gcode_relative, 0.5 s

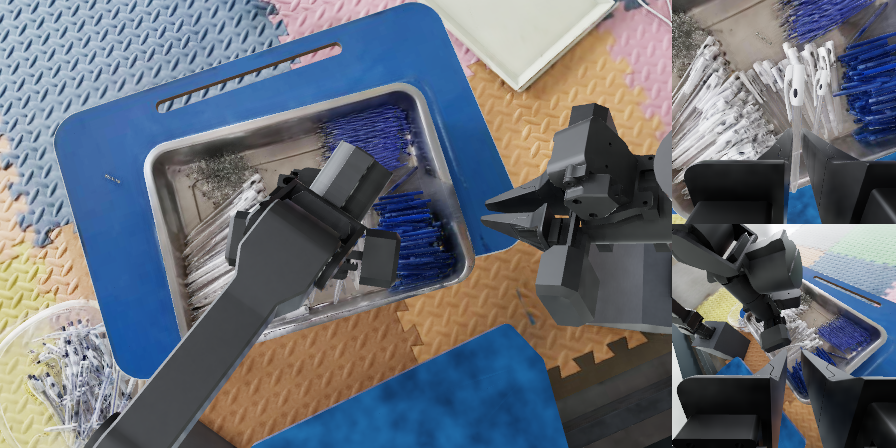R 169 -91 273, 37 67 -65, 70 -66 -29, 13. L 224 70 90, 11 -7 -99, -51 -86 1, 6. Camera 137 81 761, 16 -7 -98, -38 -92 0

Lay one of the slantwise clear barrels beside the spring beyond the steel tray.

T1 G91 G1 X0.0 Y0.0 Z0.0 A0.0 B0.0 C0.0 S13.8
T2 G91 G1 X47.4 Y54.6 Z2.0 A-0.1 B0.4 C7.4 S0.0
